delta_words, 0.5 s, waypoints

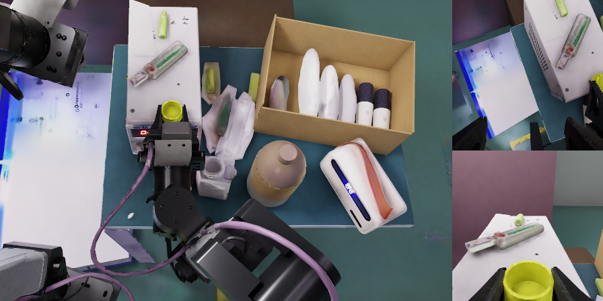R -30 699 328, -4 -8 100, 100 0 4, 32. L -175 552 343, 15 89 44, 94 1 -33, 57. Camera 863, 8 93 36, 100 -8 0

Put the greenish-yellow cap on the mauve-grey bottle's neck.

R right 7 up 28 near 18 tipnear 14 ccw 7 tipleft 14 close 32 L right 0 close 1
